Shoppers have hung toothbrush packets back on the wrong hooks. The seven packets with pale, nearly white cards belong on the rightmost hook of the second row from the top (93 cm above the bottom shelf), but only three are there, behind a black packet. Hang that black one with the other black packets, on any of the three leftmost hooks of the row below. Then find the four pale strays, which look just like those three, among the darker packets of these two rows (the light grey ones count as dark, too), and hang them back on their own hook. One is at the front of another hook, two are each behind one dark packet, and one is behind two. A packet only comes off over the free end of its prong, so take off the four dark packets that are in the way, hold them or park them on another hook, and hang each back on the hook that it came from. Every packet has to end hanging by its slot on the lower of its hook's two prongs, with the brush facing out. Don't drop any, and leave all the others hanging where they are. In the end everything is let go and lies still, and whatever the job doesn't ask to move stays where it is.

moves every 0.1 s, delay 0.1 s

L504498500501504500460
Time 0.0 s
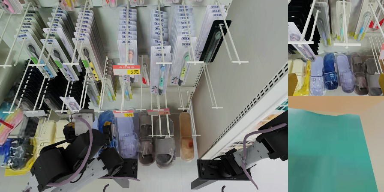C560 R647648359502556583600502496094 L450668320498555584600500502094

L508495500501508499460
L515489500503515497460
L520483500505520495476
L524477498507523492488
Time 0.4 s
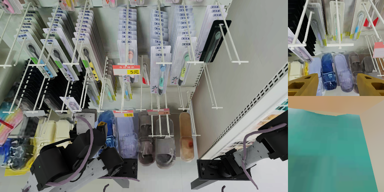C560 R647648359502556583600502496094 L454666320508554584600499491033

L525475496508524491500
L526474494508525491500
L527473492507525491500
L530472492507526491500
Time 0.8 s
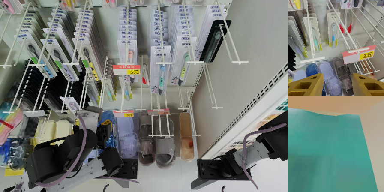C560 R647648359502556583600502496094 L465659320537545581593491464032

L532471491506526491500
L536470492506525491500
L539468494506524492500
L541472495505521495500
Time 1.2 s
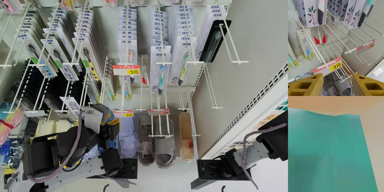C560 R647648359502556583600502496094 L475651319559536572580485442032

L540474496505517497500
L538476497505513497500
L525483498504509498500
L524484501505504499500
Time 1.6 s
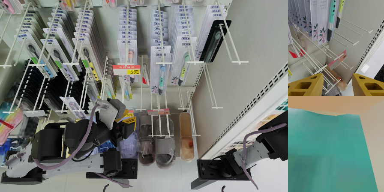C560 R647648359502556583600502496094 L489645317573532560567485427032

L527480505506499497500
L534480505507499498500
L525489504506499501500
L525491503507497502500
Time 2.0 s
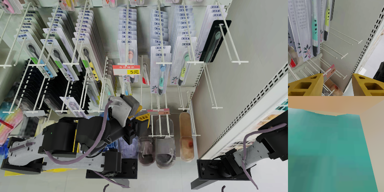C560 R647648359502556583600502496094 L500639318575527561566486426032

L529487503507496500500
L536484504508494499500
L524490506507494501500
L523492505508493502500
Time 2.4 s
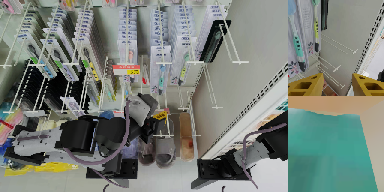C560 R647648359502556583600502496094 L511635318573522564568490427032

L527488503508493500500
L535487502509492501500
L525492503507494502500
L523488507508492501500
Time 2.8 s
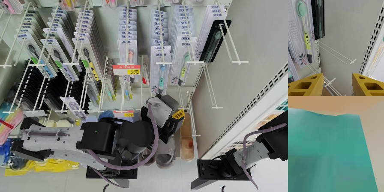C560 R647648359502556583600502496094 L525633318569518570572496431032

L525481509508490499500
L530479511509488499500
L521482509507491500500
L520483513507490500500
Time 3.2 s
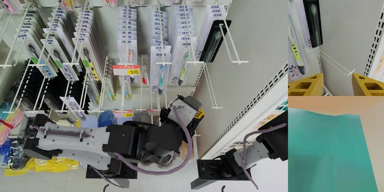C560 R647648359502556583600502496094 L536632320563514577577502436032

L521473518507488496500
L527473519508486497500
L520482515507489500500
L516483514505491500500
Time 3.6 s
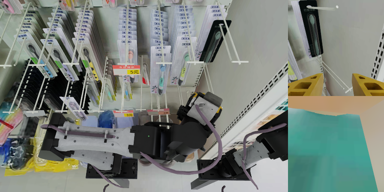C560 R647648359502556583600502496094 L546629323555508583583504444032

L512480513504492497500
L513479512503493495500
L511483510503494496500
L509485509502495497500
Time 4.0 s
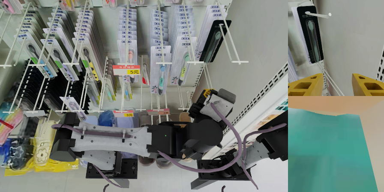C560 R647648359502556583600502496094 L551627326550504586586504450032

L506484507502495497500
L505484507502496496500
L504484507502496496500
L504485507501496497500
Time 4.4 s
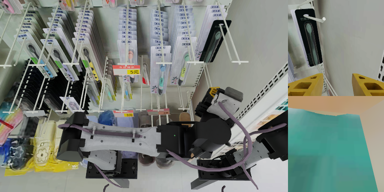C560 R647648359502556583600502496094 L554626328548502588588504452032

L505485507501496497500
L503485506501497497500
L500487505501498497500
L498487504501498497500
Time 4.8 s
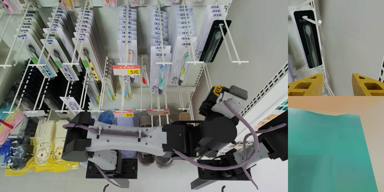C560 R647648359502556583600502496094 L556625328546502589589504454032

L498487503501498497500
L498487504501498497500
L498488503500499497500
L498490503
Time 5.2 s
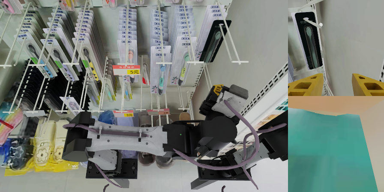C560 R647648359502556583600502496094 L556623329545501589589503455032

L499494502
L499498501
hold
hold
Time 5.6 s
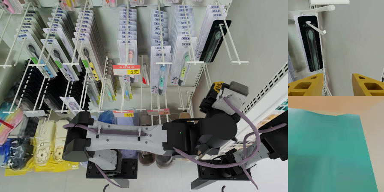C560 R647648359502556583600502496094 L556622329545500589589502455032

L501514501497497498500
L502527503495494496500
L504541506494493498500
L506551508494493501500
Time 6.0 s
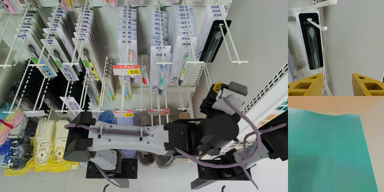C560 R647648359502556583600502496094 L557628331541502591591498459032

L506555510494493502500
L503542507495495502500
L502537516497495503500
L502533526497494504500
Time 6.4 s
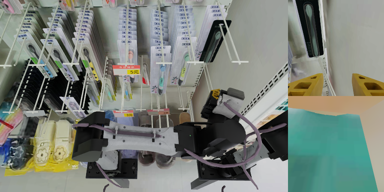C560 R647648359502556583600502496094 L558638335535507594594499465032

L502530524498495505500
L503523526498496504500
L502515531499496502500
L501510537499495501500
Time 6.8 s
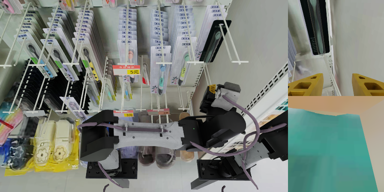C560 R647648359502556583600502496094 L557644346526510596596503474032

L503506539499495500500
L505501539499496500500
L505500538500497500500
L504501539500498500500
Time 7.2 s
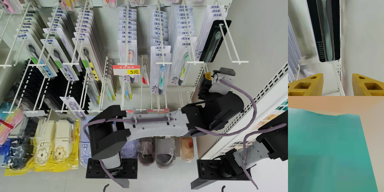C560 R647648359502556583600502496094 L557644359518510598598502481032

L503502537500498500500
L504502530500499500500
L504501525500499500500
L505501521501499500500
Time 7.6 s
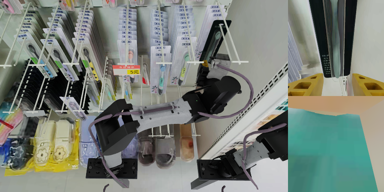C560 R647648359502556583600502496094 L556644371513510599599502487032

L504501517
L504503514500500501500
L505502512500500501500
L506501512
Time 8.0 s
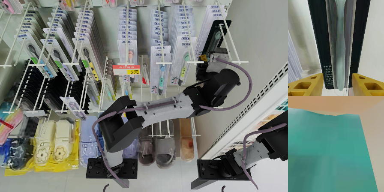C560 R647648359502556583600502496094 L555644377510509599599501490032

L505503508500500501500
L505504507
L505504507499500501500
L504504508
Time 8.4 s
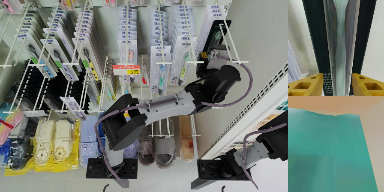C560 R647648359502556583600502496094 L556644379509509599600501491032

L504504509500499501500
L504505507
L505505504
L504504502
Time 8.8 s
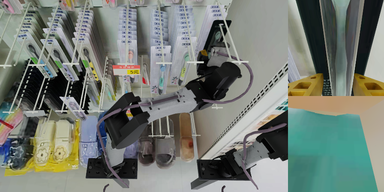C560 R647648359502556583600502496094 L556645381507510599600502493032

L504502501
L504502501
L503502501
L503502501
L502502500
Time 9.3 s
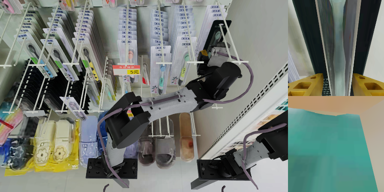C560 R647648359502556583600502496094 L556645381507509599600502492032

L502502500
hold
hold
hold
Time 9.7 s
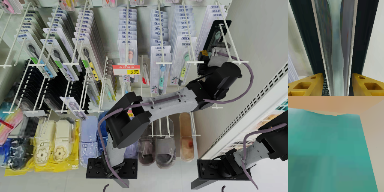C560 R647648359502556583600502496094 L557645381508509599600502492032

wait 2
L500500500499500500468
L500500500499500500468
L500500500500500500483
L500500500500500499483
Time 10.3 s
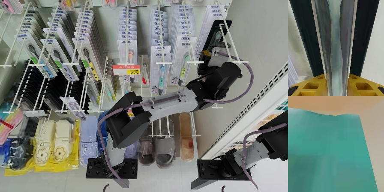C560 R647648359502556583600502496094 L557645381508510599600503492018

L500500500500500499483
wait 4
L495498496500499499490
L491497492500498499490
L491497483
L492497474500499499490
L491497468500500500490
